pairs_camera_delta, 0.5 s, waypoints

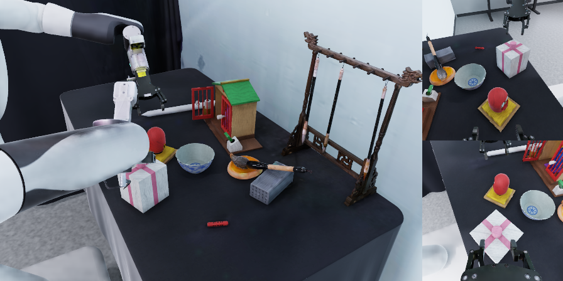R -173 45 799, -5 12 99, 100 -3 5, 46. L -191 -102 1086, 28 92 -27, -95 22 -23, 68. Camera 621, 0 -84 -54

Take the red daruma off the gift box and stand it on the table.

R: rotation rx=-0.1 ry=+0.0 rz=+0.2 grip=+1 | L: position x=-8 y=+9 z=-16 rotation rx=-2.2 ry=-1.9 rz=+1.9 grip=+1
